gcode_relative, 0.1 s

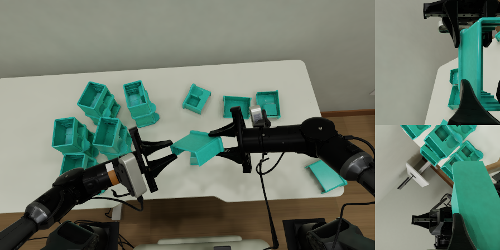R 215 -44 315, 12 90 -41, -70 -22 -68, 42. L 193 72 319, 39 -91 -13, -72 -21 -66, 30. Camera 25 8 852, 40 3 -91, -1 -100 -4

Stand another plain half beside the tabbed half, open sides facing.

T1 G91 G1 X0.0 Y0.0 Z0.0 A0.0 B0.0 C0.0 S0.0
T2 G91 G1 X3.4 Y-5.4 Z-2.3 A0.0 B0.0 C0.0 S29.9
